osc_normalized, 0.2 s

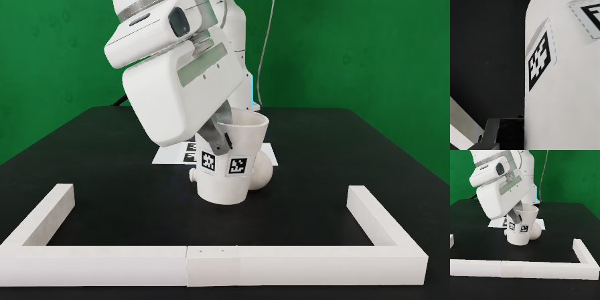R 551 -15 107, 1 42 -91, -94 32 13, 10. Camera 989 -35 231, -95 5 -30, 4 100 2

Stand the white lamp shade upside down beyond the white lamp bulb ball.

[0.020, 0.028, -0.047, 0.068, -0.035, 0.001, 1.00]
